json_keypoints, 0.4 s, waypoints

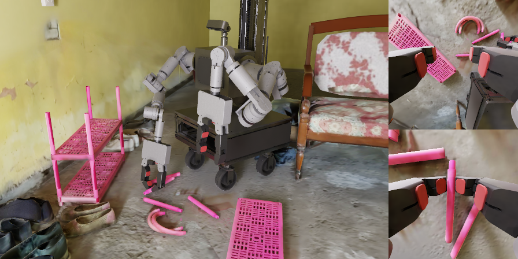R 471 -54 25, 24 9 -97, 35 -94 0, 3. L 394 415 402, 4 -5 -100, -1 -100 5, 106. Camera 1239 1547 1042, -52 -78 -34, -83 56 0
{"right": {"points": [441.8, -64.9, 140.7, 466.9, -43.3, 24.8, 474.9, -64.7, 24.8]}, "left": {"points": [389.6, 420.3, 521.6, 394.1, 351.8, 404.7, 394.8, 477.7, 398.9]}}

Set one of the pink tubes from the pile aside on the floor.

{"right": {"points": [442.0, -64.5, 190.8, 467.5, -44.6, 74.8, 474.2, -63.4, 74.8]}, "left": {"points": [389.8, 419.6, 521.5, 394.2, 351.4, 404.5, 394.8, 477.2, 399.0]}}
